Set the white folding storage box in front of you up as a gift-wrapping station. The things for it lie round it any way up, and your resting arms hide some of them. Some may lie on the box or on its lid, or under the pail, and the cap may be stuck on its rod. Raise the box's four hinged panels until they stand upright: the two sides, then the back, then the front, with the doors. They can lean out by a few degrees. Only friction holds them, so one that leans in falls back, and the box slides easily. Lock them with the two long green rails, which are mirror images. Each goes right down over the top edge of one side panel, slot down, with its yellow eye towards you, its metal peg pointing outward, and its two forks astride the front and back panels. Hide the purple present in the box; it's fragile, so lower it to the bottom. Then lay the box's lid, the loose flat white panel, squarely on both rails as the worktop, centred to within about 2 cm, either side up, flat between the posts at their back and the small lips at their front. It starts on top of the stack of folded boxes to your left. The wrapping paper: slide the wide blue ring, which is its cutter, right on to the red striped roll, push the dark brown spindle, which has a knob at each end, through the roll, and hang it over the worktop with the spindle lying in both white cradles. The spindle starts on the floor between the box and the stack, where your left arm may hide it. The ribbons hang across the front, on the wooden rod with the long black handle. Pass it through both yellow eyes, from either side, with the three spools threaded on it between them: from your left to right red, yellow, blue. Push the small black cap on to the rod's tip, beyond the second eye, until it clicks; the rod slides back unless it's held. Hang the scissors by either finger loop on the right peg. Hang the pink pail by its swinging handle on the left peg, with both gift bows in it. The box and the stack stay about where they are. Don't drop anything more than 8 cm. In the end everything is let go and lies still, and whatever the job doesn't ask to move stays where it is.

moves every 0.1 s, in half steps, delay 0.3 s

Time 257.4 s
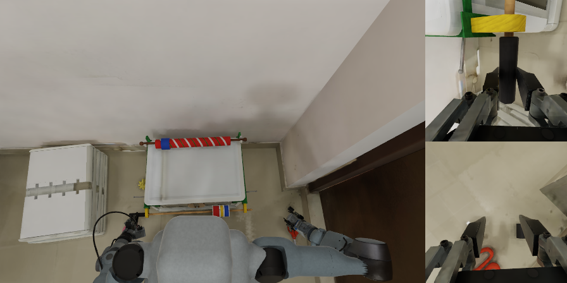C568 R617867279479588543559476577045e633713229 L408826276507570571504571429020e408718152

R531520510491508499500e496526484
R529516508491508499500e496522484
R524512506493506498500
R520510503495504498500
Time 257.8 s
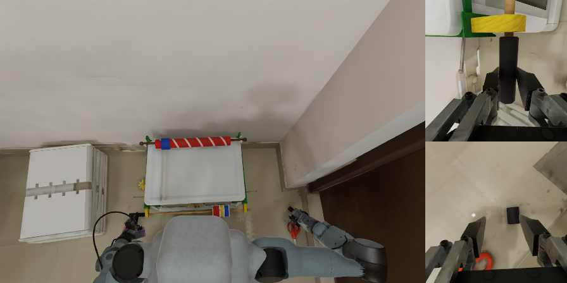C568 R626873282484592537565482573045e633718227 L408826276507570571504571429020e408718152

R514510503
R514510503496504500500
R515510501496504500500
R514508503497504499500
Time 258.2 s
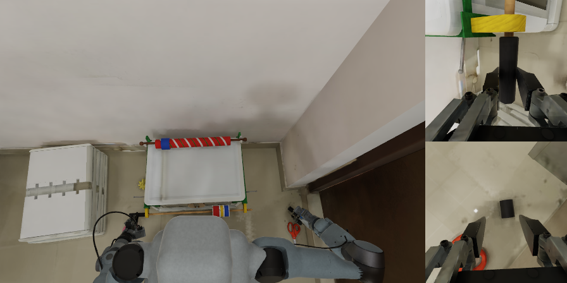C568 R630875283486593534568484572045e633722225 L408826276507570571504571429020e408718152

R511506500
R504504500
hold
hold
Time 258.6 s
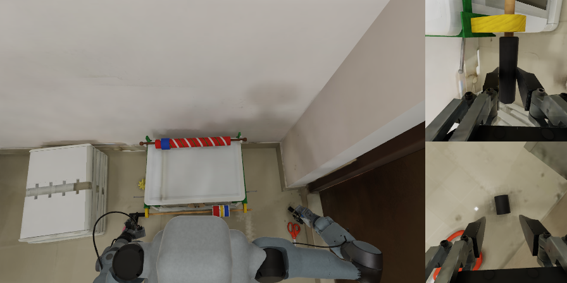C568 R633877284488594532570485570045e632724225 L408826276507570571504571429020e408718152

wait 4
R497520508498496501500
R494536513498492501500
R496538517500494500500
R504520511
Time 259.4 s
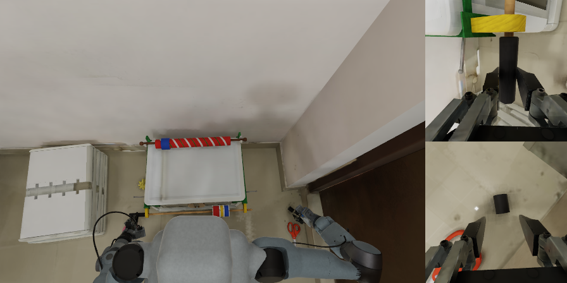C568 R633878284488594531569486571045e632725225 L408826276507570571504571429020e408718152

R503516507500496500500
R500518506
R496520506500496500500
R498516505
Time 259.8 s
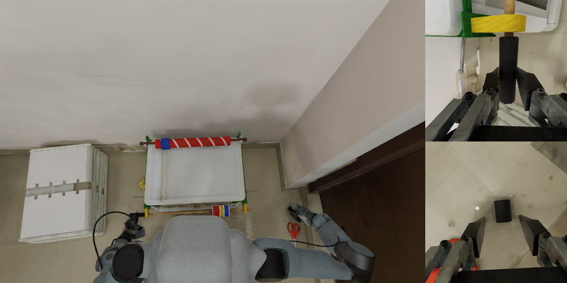C568 R632884287486594530566486574045e630733224 L408826276507570571504571429020e408718152

R500514504500498500500
R500514504500496500500
R499514503
R499512503501498502500
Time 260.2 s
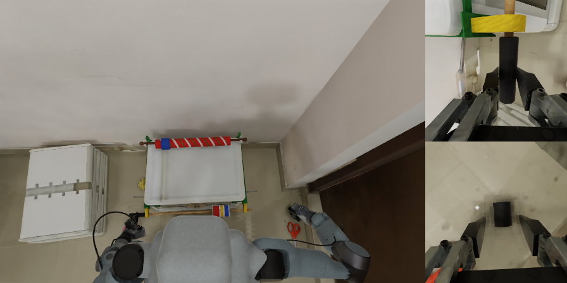C568 R632887288485594529564486575045e628738224 L408826276507570571504571429020e408718152

R498506501501498502460
R502502499500500500460
R500500500500500500466
R500500500500500500476
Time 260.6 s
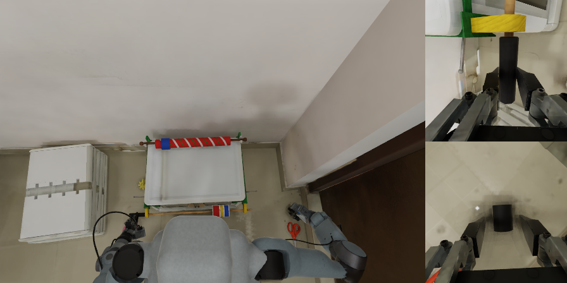C568 R631890289484594529563487577040e627741224 L408826276507570571504571429020e408718152

R500500500500500500476
R499500498500500500476
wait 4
R496468500502498499490
R491434499504496499490
R470414501515490494490
R440412499525484493490
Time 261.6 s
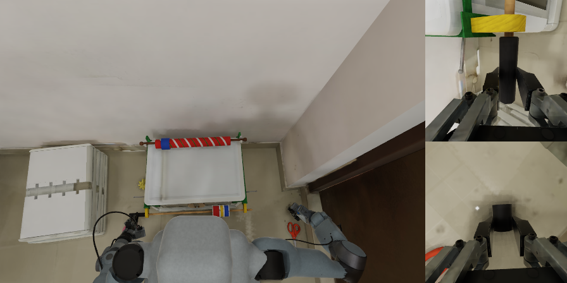C568 R631890289484594529563487577025e627741224 L408826276507570571504571429020e408718152

R413426484526478495490
R409440481526476495490
R412444482528478494490
R417444484528480494490
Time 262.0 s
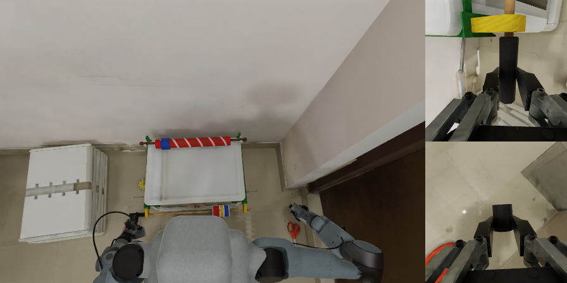C568 R626872290488590542555471578025e633721226 L408826276507570571504571429020e408718152

R420444485527480492490
R422444487529480491490
R422444487529480493490
R424444486529480491490
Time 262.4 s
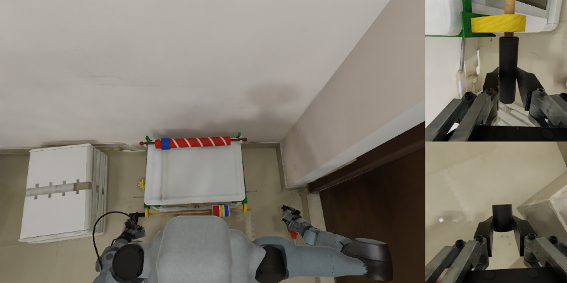C568 R611860288486580558540451577025e634712229 L408826276507570571504571429020e408718152

R427444489529480491490
R426444490529480491490
R427444489529482491490
R427442489529482491490
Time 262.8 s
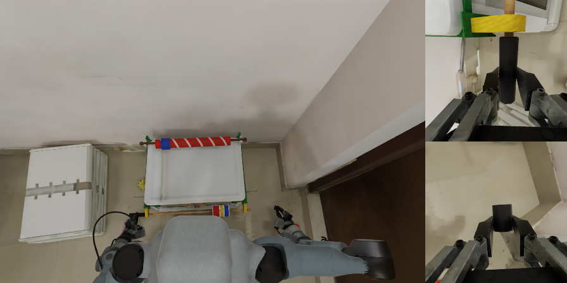C568 R596847287481566572524432569025e634711229 L408826276507570571504571429020e408718152

R430442490529480491490
R430444490529480491490
R435448492527482492490
R439452491525484493490
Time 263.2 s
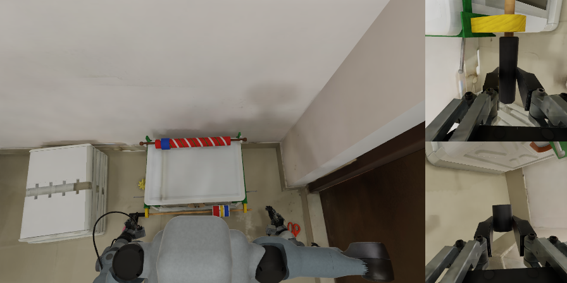C568 R583837285475553581511418556025e633713228 L408826276507570571504571429020e408718152

R466472496514492497490
R490494497
hold
hold
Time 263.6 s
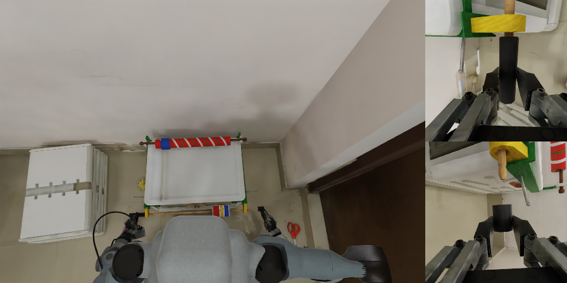C568 R569825284466537586498408539025e633716225 L408826276507570571504571429020e408718152

R487498499
R473498497
R466498496
R473498497
R478500498
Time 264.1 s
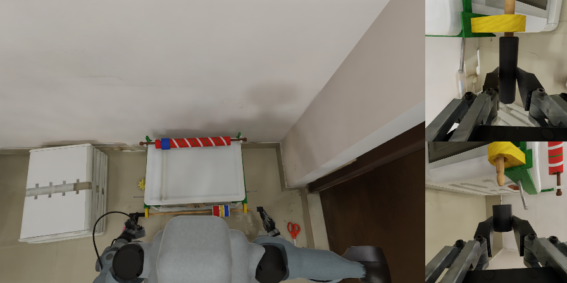C568 R567824283466536587497407537025e633717224 L408826276507570571504571429020e408718152

R478500500
R477500500
R477498500
R480498499 L503500501
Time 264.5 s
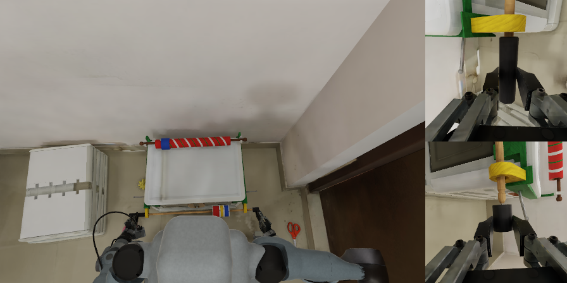C568 R562824283466536587498407538025e633719222 L408826276507570571504571429020e408718152

R483500500
R485500499
R483500500 L504500500
R480498499 L507500502
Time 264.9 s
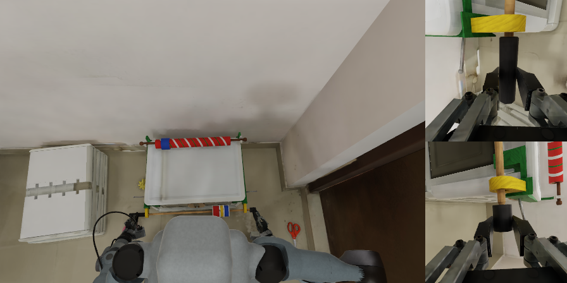C568 R558824283466536587498407537025e632721221 L408826276507570571504571429020e408718152

R482498498 L509500501
R489500498 L509500501
R493500498 L509500501
L506500500
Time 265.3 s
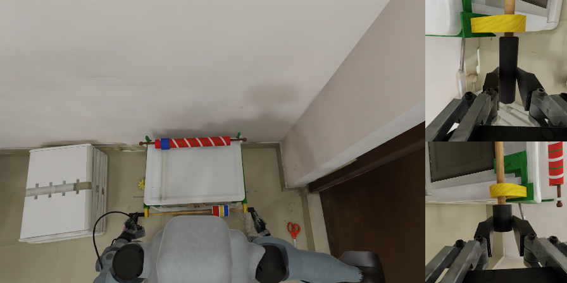C568 R556824283466536587498407538025e632722220 L408826276506570571504571430020e408718152

L506500500
L506500500
L506500500
L506500500
L506500500
L506500500
L506500500
L506500500
L506500500
L509500501
R503500501 L509500501
R507500502 L508500499
R511500500 L508500499
R513500501 L509500501
R513500501 L509500501
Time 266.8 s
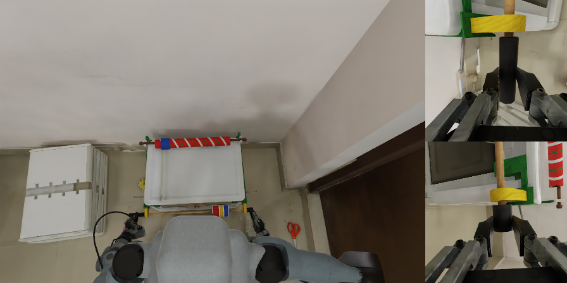C568 R555824282466536587498407538025e632723219 L408826276506570571504571430020e408718152

R511500502 L506500500
R510500503 L506500500
R510502503 L506500500
R510502503 L506500500
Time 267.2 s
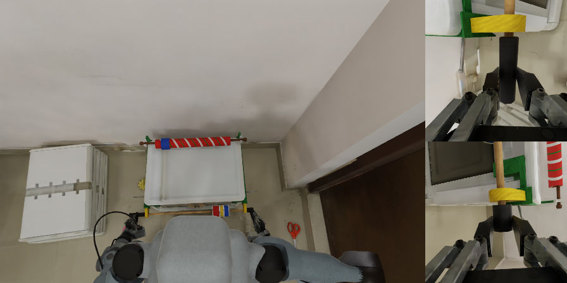C568 R555824282465536587499407538025e632722220 L408826276506570571504571430020e408718152

R510502503 L506500500
R510502503 L506500500
R510502503 L504500500
R507500502
R505500502
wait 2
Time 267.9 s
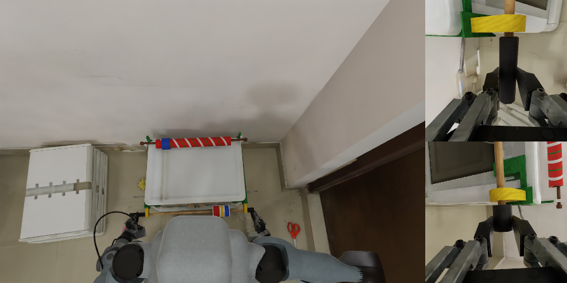C568 R556824282465536587498407538025e632722220 L409826276506570571504571430020e408718152

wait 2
R496500501
R490500502
R492500501
R494498500
R494498500500500500522 L502500499500500500526
R494498500500500500522 L502500499500500500526
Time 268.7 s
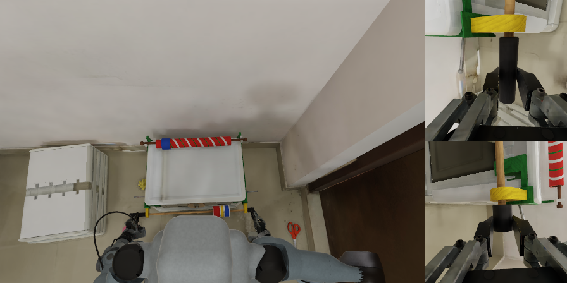C568 R556824282466536587497407538025e632722220 L409826276507570571504571430020e408718152

R494498500501500502519 L500500500502500499523
R496500500501500502506 L497496503502498499508
R496500500 L496498501
L497496503
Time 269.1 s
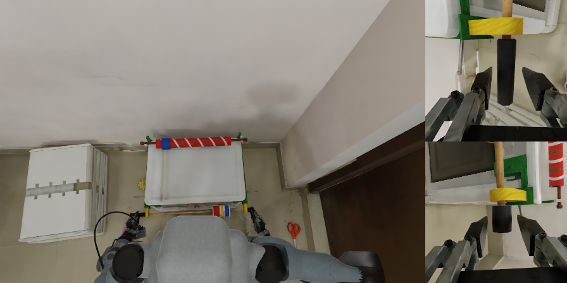C568 R555824283466536587497407538042e632723220 L409827276507570571504571429041e408718152

L498496505
R497498499 L496496506
R506490481 L494476483
R512484463 L493456458501500502500
R511492466 L493464464
R510492469 L486494463493506509540
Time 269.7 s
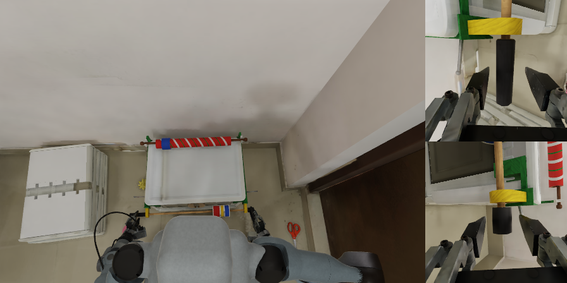C568 R555824282466535587498407537045e632723220 L409826275507570571505571429045e409717151

R513486465 L480516452485512516540
R511490466 L480520454486510514540
R506498483 L480528458486510514526
R502500495 L477542455481512518514
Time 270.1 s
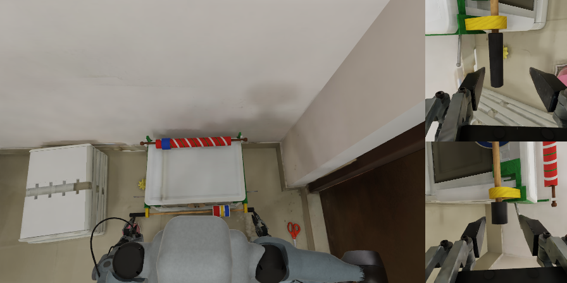C568 R558821276466535587498407537045e632720221 L408823266506574568500568426065e412707150

L480538463484510515506e500512500
L479542474484510515500e496526500
L473552474481512518500
L481536488488510513500
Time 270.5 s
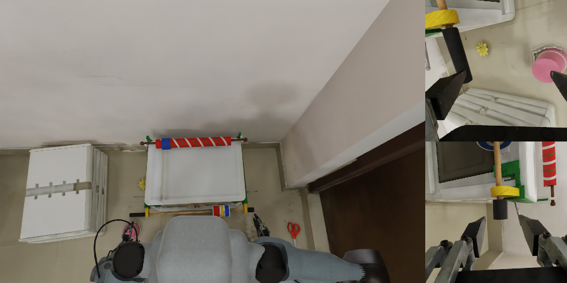C568 R559820273466535587498407537045e633718222 L404830256503582557486557419100e409704151

L479540495485510512500
L474556499479514517500
L479540508487510511500
L482540513489510511500
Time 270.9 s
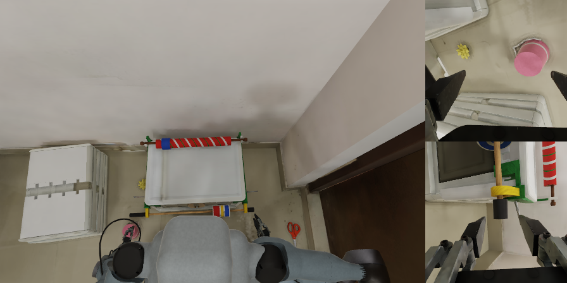C568 R559820273466535587498407537045e633718222 L400838251499588548475546415100e407708152

L473556508480512516500
L480544516485510512500
L483540517489508511500
L479544512485510512500
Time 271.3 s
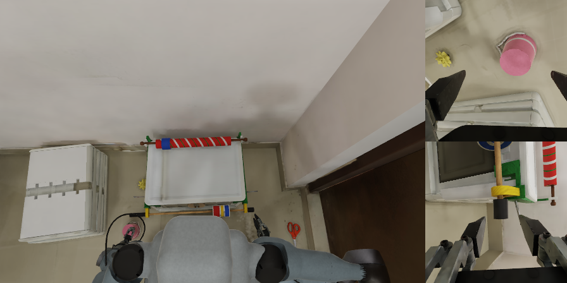C568 R559820273466536587498407537045e633718222 L395850250492594534462529412100e397719158

L480542514487510511500
L485528512492506507500
L490522508493504505500
L490520508493506505500
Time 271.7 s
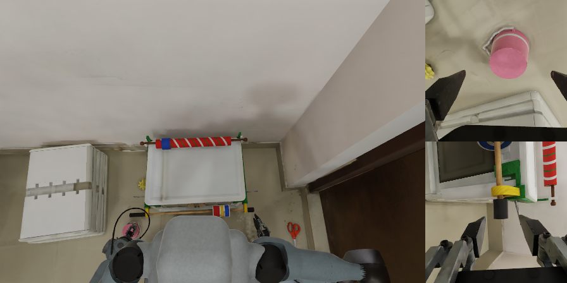C568 R559820273466536587498407537045e633718222 L391859252486596523454515412100e389730166

L491518510493504505500
Re498496490 L490516508495504504500
Re498496490 L493514509497504503500
L491514505497502503500
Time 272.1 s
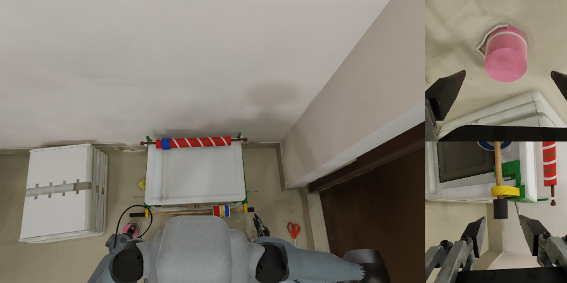C568 R559820273466536587498407537045e633718221 L389864253483597518450507414100e385736170

L494512507497502503500
L492512507498504505500
L496506506
L498502505
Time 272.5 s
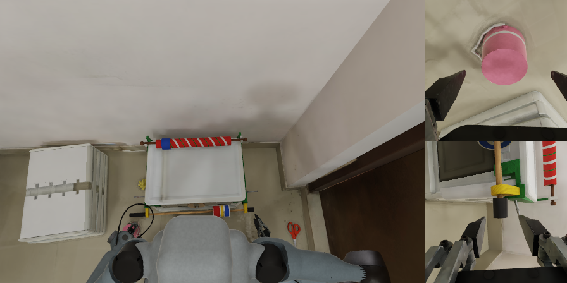C568 R559820273466536587498407537045e633718221 L388867253481597515449503414100e384739173

L498500505
L498498505
L498498505
L498498505
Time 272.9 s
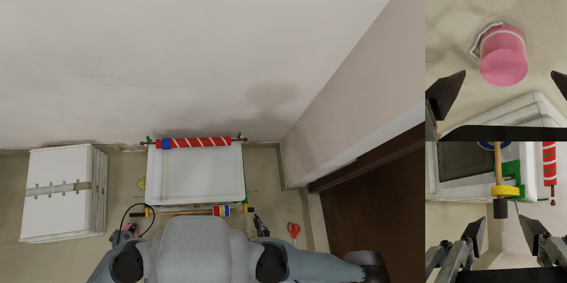C568 R559820273466536587498407537045e632718220 L387868253479597514447501415100e384742175

L498498505
L498498505
L498498505
L500498504
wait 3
L496518506
L491536510
L489544506
L493540503
L494532502
L497520499
L497516499
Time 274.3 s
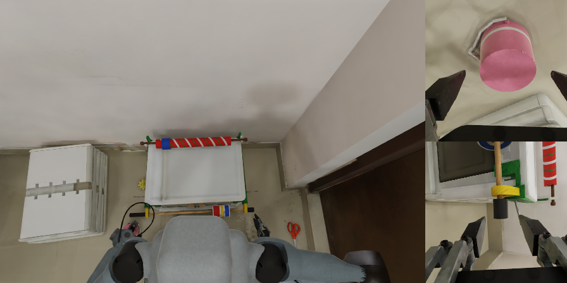C568 R559820273466536587498407537045e632718220 L385874256479597515447501415100e384746177

L498518501
L498518501
L500516500
L500516500
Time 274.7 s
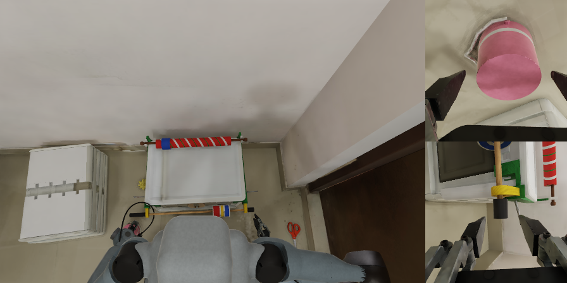C568 R559820273466536587498407537045e632718220 L384878256479597514447501415100e384748178

L498516501
L499512498
L501506497497500499460
L503504497499500498460
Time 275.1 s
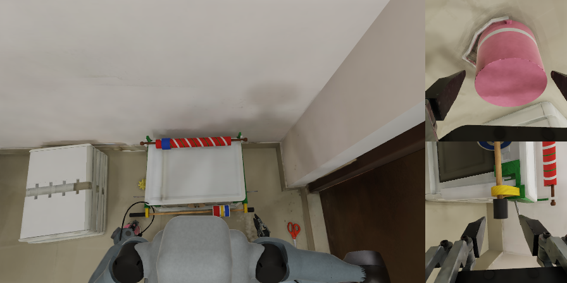C568 R559820273466536587498407537045e632718220 L383881257479597514447501415100e385751179

L502502499500500500460
L501502497500500500460
L501502497500498500460
L501502497500498500460
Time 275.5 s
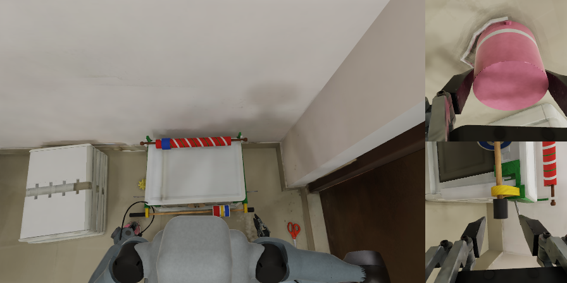C568 R559820273466536587498407537045e632718220 L383882257479597514447501415079e385751180

hold
hold
hold
hold
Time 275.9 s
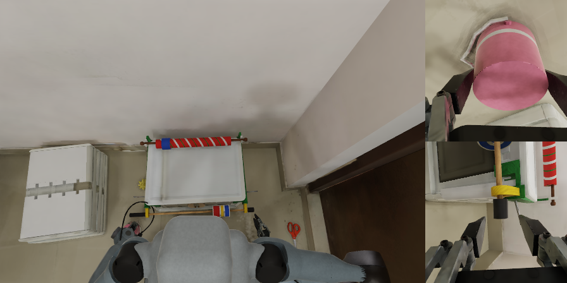C568 R559820273466536587498407537045e633718221 L383882257479597514447501415080e385751180

R495496504491500510540 L501472497
R490492508483502522540 L501442497
R493488509487500518540 L501448504
R492490507490500514525 L500448511503500497490
R495492508487502518514 L497436510503496492490
R492490512486502518505 L490424514506496493490
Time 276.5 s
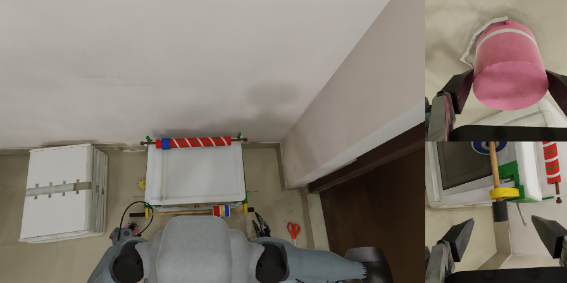C568 R558819274463539584507410544081e633715224 L383876256479597514448501415080e384747178

R494492507491500510500 L495454510
R492490507490500512500 L494458517507494491490
R493492509484502521500 L489446528513486482490e498460484
R492488512488500519500 L478440532514486486490e502462482
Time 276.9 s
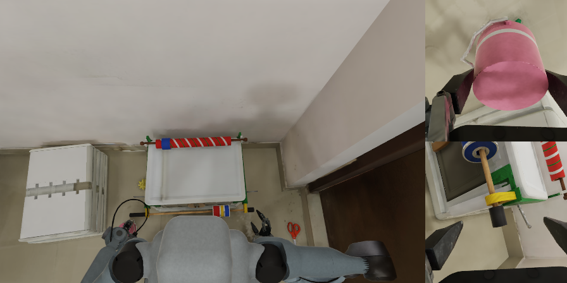C568 R557818275459542581517416552101e634711229 L382864258482597516450505413080e382739175

R488488513487500518500 L480442527512488487490
R482486515484500519500 L483438530514486482490
R480484516486500518500 L481442529513488484490
R474482521486500518500 L478442527512488487490
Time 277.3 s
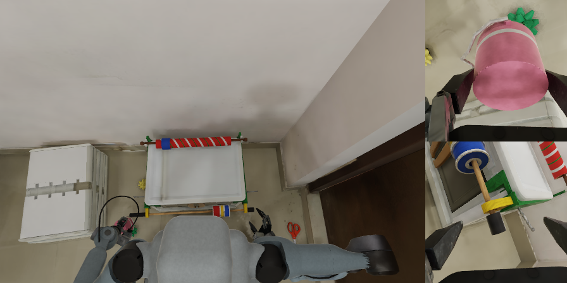C568 R555816276454544577528425559101e634707233 L380854263491597522459517410080e383733172

R464480524484500519500 L480438531513486484490
R465478526486500518500 L481444529514486486490
R457474529486498518500 L478446527512488487490
R446472533483496517500 L481444524511486485490
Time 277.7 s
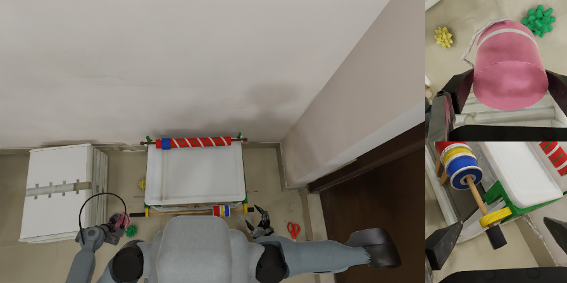C568 R551814279449546573537436567101e633702238 L378844268500596529469528409080e386729168

R441466537486496518500 L476444526512486487490
R439464538486498518500 L484448525511488485490
R441468537485498516500 L489446528513488482490
R438466539486496518500 L492446529513488482490
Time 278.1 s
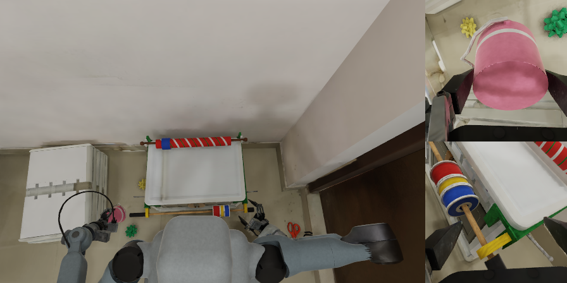C568 R541810285441548565545452576101e632698242 L375831275509591540484541410080e389728165

R462476525493498511500 L490470514505492492490
R462476525493498511500 L503472520505494490490
R451478529485498516500 L520460531508492482490
R442466539486498518500 L521452539510490481490
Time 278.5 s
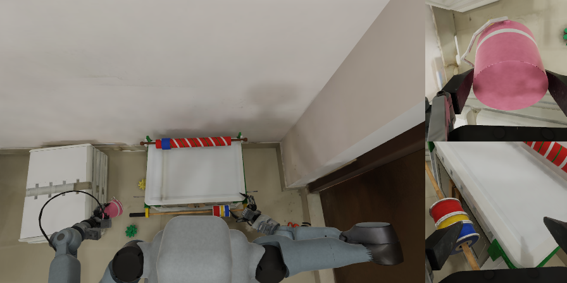C568 R530804292435548559548466581101e632697241 L373821281516586548497549413079e390728164

R465478526493498509500 L511472524505494490490e491494505
R466478523493498509500 L523472526506496487490e488494509
R457480527484498515500 L538462537507494480490
R450470536486498518500 L542456544507494480490
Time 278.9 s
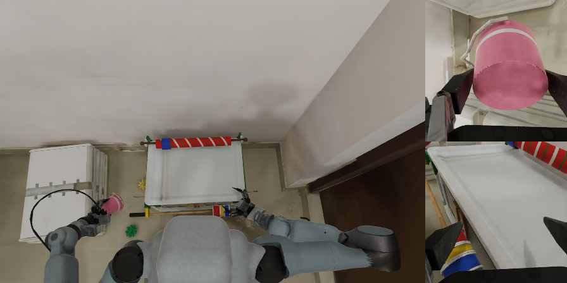C568 R521800298429546553550480584101e633701237 L376814286522582554509553416079e389728165

R471480526493500511500 L525472527505498490490
R475486524491500510500 L527472526506498487490
R466488523483498513500 L538464537507494480490
R459476533484498515500 L542456544509494479490
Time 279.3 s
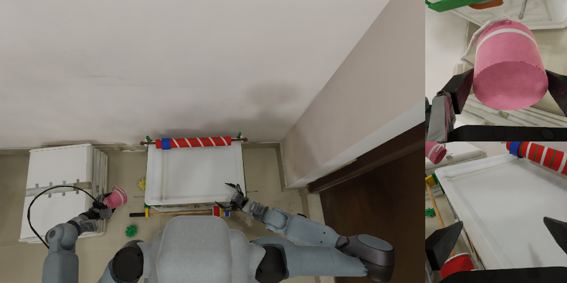C568 R512796302424544548550493586101e633712229 L383807293529576558519555419079e387728166

R479486523492500507500e484568474 L529474525506498487490
R478486521491500510500e481564484 L529474525506498487490
R469488520482498513500 L539464536507494480490
R463482527482498515500 L546456542509494478490
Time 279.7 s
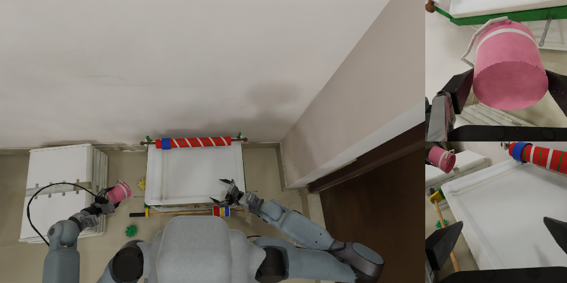C568 R505793306419542542548506587101e631728222 L389800299536569563529556422079e386730168

R461484527482498515500 L550460543509494478490
R461484526480498516500 L554462542508496476490
R464486524482498515500 L553466538509498478490
R462486525480498516500 L553468538510496477490
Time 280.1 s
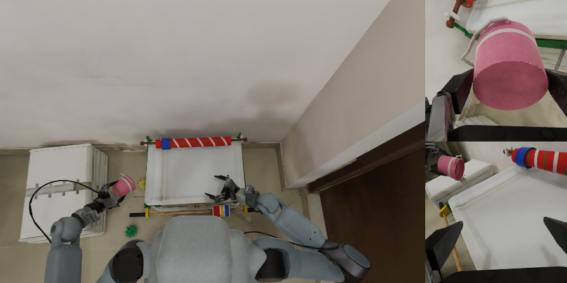C568 R499790310415539536546521586101e626743221 L397793306542560568540555427079e385732170

R461486526479496517500 L561470537509496473490
R464486524482496513500 L557476532508498476490
R465488526482498513500 L554476531509500478490
R460484524479498517500e479528551 L560472533510498475490
